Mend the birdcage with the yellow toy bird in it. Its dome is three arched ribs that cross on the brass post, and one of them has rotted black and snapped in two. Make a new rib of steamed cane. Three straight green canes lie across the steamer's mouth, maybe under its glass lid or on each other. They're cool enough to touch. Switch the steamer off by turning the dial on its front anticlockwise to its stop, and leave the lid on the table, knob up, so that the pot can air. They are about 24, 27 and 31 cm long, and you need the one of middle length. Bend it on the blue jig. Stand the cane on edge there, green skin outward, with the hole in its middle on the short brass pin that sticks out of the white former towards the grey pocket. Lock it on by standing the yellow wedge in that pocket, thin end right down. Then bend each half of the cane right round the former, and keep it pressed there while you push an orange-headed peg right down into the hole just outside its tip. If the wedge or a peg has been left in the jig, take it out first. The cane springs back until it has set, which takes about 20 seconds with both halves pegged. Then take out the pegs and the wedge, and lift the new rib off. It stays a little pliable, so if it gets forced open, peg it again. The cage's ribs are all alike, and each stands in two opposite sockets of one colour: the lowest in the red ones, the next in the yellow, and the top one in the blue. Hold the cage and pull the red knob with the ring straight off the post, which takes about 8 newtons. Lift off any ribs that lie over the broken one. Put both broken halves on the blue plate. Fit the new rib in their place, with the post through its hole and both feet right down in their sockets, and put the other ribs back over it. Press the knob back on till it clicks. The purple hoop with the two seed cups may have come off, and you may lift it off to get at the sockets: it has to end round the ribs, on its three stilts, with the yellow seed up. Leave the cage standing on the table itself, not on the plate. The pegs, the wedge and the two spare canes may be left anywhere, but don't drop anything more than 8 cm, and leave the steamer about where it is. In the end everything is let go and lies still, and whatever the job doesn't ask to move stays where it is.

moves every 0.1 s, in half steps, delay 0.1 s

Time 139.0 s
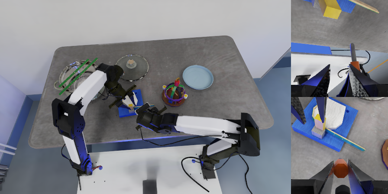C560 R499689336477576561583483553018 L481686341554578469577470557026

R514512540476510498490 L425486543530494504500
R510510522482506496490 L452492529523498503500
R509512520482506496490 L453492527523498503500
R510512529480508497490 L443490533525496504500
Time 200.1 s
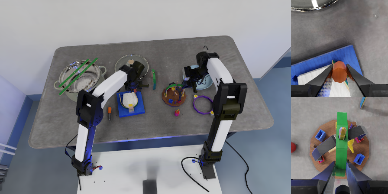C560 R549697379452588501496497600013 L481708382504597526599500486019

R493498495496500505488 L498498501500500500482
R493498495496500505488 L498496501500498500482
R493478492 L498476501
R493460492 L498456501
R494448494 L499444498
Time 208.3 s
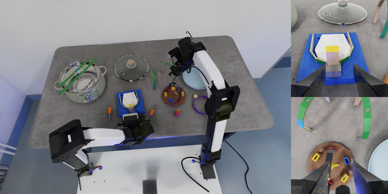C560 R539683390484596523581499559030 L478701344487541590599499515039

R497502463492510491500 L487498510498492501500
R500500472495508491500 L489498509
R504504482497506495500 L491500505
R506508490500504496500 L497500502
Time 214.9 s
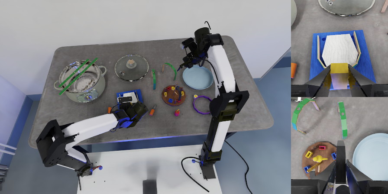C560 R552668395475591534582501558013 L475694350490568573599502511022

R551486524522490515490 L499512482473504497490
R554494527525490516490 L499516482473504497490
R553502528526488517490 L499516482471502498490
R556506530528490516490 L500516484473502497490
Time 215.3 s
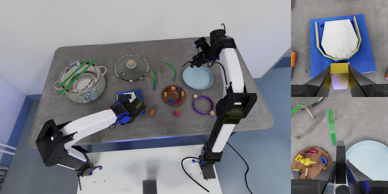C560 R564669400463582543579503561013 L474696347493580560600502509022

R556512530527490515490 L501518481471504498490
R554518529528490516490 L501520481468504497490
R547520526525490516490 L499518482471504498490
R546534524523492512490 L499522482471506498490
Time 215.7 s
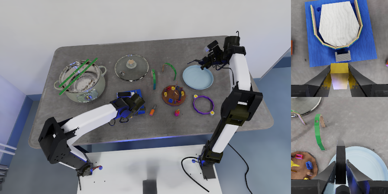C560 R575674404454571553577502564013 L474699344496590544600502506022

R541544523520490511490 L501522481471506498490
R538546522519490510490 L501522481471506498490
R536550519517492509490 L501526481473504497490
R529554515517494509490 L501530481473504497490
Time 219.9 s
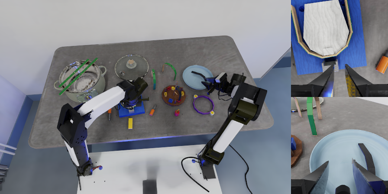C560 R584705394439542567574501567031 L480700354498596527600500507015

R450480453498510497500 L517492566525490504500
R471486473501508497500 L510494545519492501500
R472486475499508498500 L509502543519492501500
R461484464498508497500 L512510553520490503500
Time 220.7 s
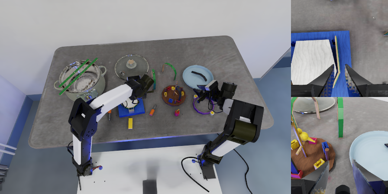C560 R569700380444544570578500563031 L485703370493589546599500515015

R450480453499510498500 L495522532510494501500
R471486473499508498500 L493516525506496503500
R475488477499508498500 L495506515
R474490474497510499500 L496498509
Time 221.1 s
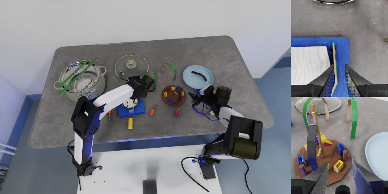C560 R561697372447545571580500560031 L485706374492587548599499517015

R471488468497508499500 L498496508
R479490475497508499500 L495498507
R484492479497508499500 L494498506
R487494485497508499500 L494498506
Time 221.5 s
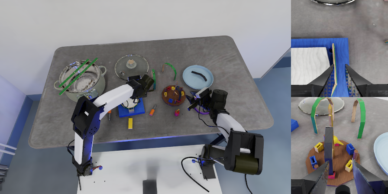C560 R555695366448546572581500558031 L486706374493587549599499517015

R489498493499506498500 L494498506
R490500499 L494498506
R489500501 L494498506
R489496504502506499500 L496498505
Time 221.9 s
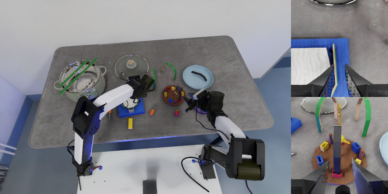C560 R552696365449548572582500558031 L485706374492587549598499517015

R490496506502506499500
R494496506502506499500
R499494505503506501500
R502494503
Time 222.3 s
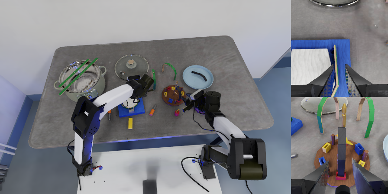C560 R550696365450548572582500557031 L485706374492587549598500517015

R504494502
R504494502
R505492504
R505492504
R505492504
R502492503
R502492503
R505492504
R505492504
R505492504
R503492505
R502492503
R505492504
R505492504
R505492504
R502492503
R502492503
R505492504
R505492504
R503492505
R502492503
R505492504
R505492504
R493500520 L499512505499498498500
R483506535503502498500 L496522514
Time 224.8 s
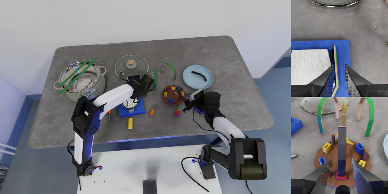C560 R549697366450548572582501557031 L485706375491586550598500518015

R479508544506502499500 L496530516501496497500
R478504547507502501500 L496532514
R488498532507504501500 L497532515
R498492517506504499500 L497530515499498498500
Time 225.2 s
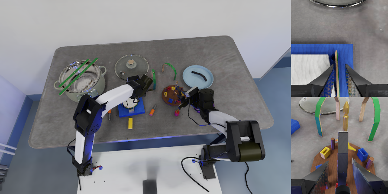C560 R545700372449547572582500558031 L483712378491586550598499520015

R504490507 L500520509
R505492504 L503508501
R505494504 L506500499
R504494502 L505500497
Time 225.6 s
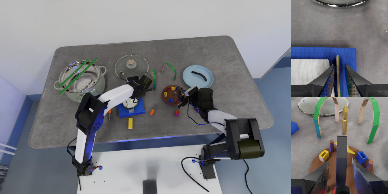C560 R545700373449547572582499558031 L483714380490586550598499521015

R502494503502504499468 L503500498499500498485
R502494503502504499468 L503500498499500498485
R504494502502504499483 L503500498
R504494502502504499488 L503502498
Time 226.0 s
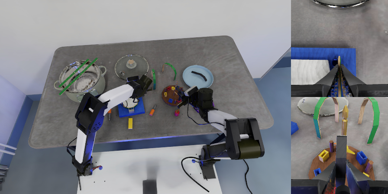C560 R545700373450547572582499557013 L483714380490586550598499521003

R504494502502504499488 L502502496
R504494502502502499488 L502502496
R505472501 L507500492499502498498
R509452500503504501490 L511500487499504498498
R523438492497504495490 L513500486
R539440484490504490490 L510500485
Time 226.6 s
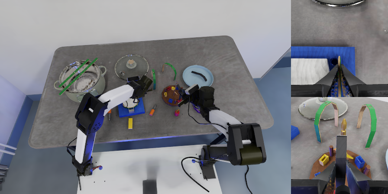C560 R546693373450547573582499557013 L484714379491586550598499520003

R532464484488502491490 L506498490
R534478499481502483490 L504498491
R545476518474502474490 L502500492
R552482542472502470490 L504478491
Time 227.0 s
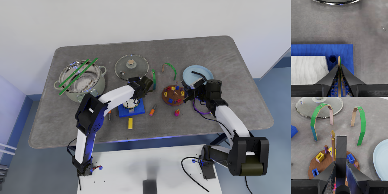C560 R553684374456558568583496556013 L484714378491586550598499519003

R548506551470500471490 L505458493
R532516537476500479490 L504456495
R530514533479498480490 L512446498501504493498
R533512539478498478490 L519438496499506489498
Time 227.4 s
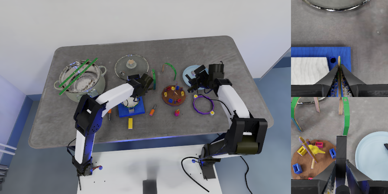C560 R559685383464574557581494558013 L484707379491586550598499519003

R534514536479498480490 L522434499499506489498
R534518527477496481490 L532436503497506483498
R534520527477496481490 L539440503497508479498
R534522527477494481490 L543440508498508476498
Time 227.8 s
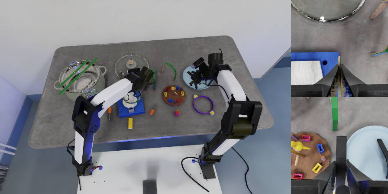C560 R565689391472584545579493561013 L490695381502586551598489515003

R535530533476494482490 L526466501495476466498
R539538540474492483490 L511490496491442457498
R532534532478494485490 L502506492490440462498
R528538530479494487490 L501504495492438461498
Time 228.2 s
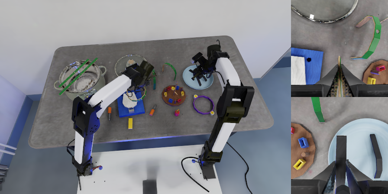C560 R571695399478592532575495566013 L494690381508585551587469538003

R524540539481492488490 L501502495491432459498
R527544540481494488490 L502500496492432458498
R518550527478496485490 L502498496490422450498
R508552518477496483490 L502500496489408444498
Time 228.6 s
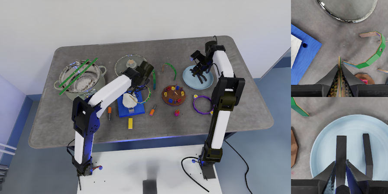C560 R575703408483596521572497569013 L494691381508586551554454570003

R501556506476498482490 L502498496489400437498
R494556497477498481490 L502498496489396437498
R496532493485500486490 L501498495489396437498
R503512494492502491490 L501496495489396437498
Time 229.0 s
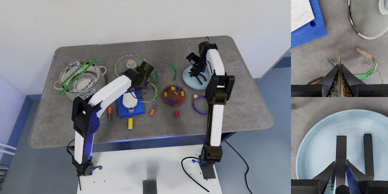C560 R574713410492599509570499572013 L494691381507586551484451586003

R504498495 L515484498491436452498
R507498496 L526472501496474468498
R504500495 L531470501497498479498
R503500494 L526482497497502486498
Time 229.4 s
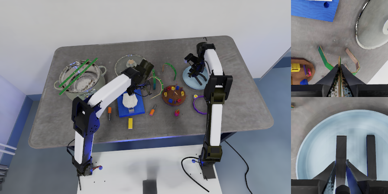C560 R574712410493599509570498571013 L498686383513584552451460577003

R503500494 L521496497496504489498
R504500495 L521508497495504491498
R504500495 L522508499497504490498
R504500495 L521506500497504490498
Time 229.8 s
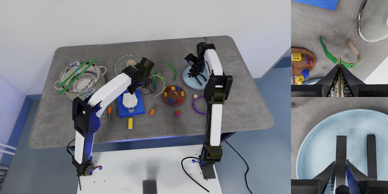C560 R574713410493599509570498571013 L501686383518584552450463578003

R504500495 L521504500496504489498
R503498498 L521508500496504489498
R503496498 L515506498498502492498
R503498498 L510504497
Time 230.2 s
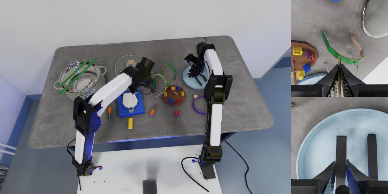C560 R574712410493599509570498571013 L504686384524582551450465579003

R504500495 L506506494
R504500495 L505506493
R503500494 L505506493
R503500494 L505504493
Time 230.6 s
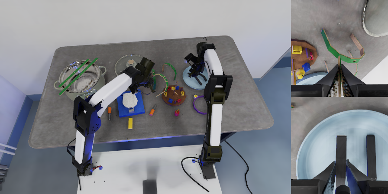C560 R574712410493599509570498571013 L504686384524582551450465579003

R504500495 L505502493
R503498498 L505504493
R502498496 L506502494
R504500495 L504502495
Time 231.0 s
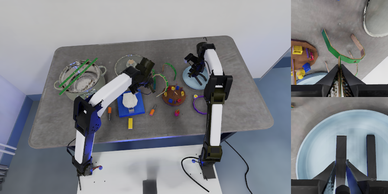C560 R574712410493599509570498571013 L504686384524583551449465579003

R504500495 L504502495
R504500495 L503502494
R503502494 L503502494
R504500495 L504502495
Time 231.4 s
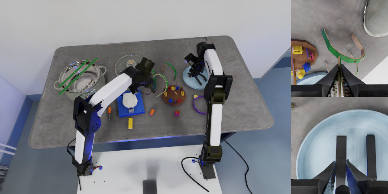C560 R574713410493599508570499571013 L504686384524582551449465579003

R503498498 L504502495
R502498496 L504502495
R504500495 L503502494
R504500495 L503502494
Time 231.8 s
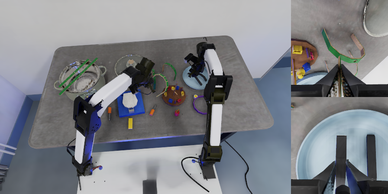C560 R574712410493599509570498571013 L504686384524582551450466579003

R504500495 L501502495
R504502495 L501502495
R504500495 L502502496
R504500495 L502502496
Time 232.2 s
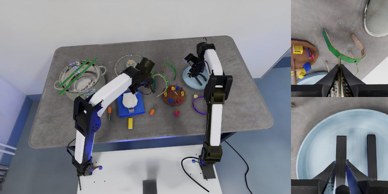C560 R574713410493599508570499571013 L504686384524582551450466579003

R504500495 L502502496
R503498498 L501502495
R504496500 L501502495
R503498498 L502502496
R503500494 L502502496
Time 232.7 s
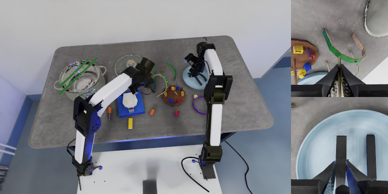C560 R574712410493599509570498571013 L504686384524583551450466579003

R504500495 L501502497
R504500495
R504500495
R504500495
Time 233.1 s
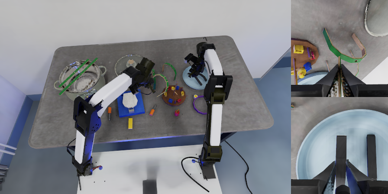C560 R574713410493599508570499571013 L505686384525583551450466579003

R503498498
R503498498
R502498496
R504500495
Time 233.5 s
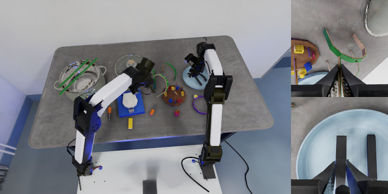C560 R574713410493599508570499571013 L505686384525583550450466580003

R504500495
R503498498
R503498498
R502498496
R504500495
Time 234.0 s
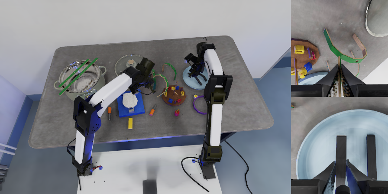C560 R574713410493599509570498571013 L505686384525583550450467580003

R504498495
R504498495
R502500496499502498520
R501498497499502498520
R498456488499502503516
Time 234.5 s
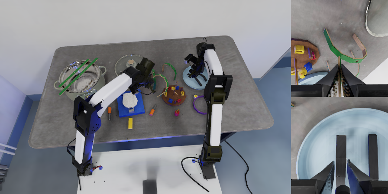C560 R574713409493599508570499571030 L505686384525583550450467580003

R495414475499504507500
R477414456501506518500
R459436445502508524500
R449456446501508527500
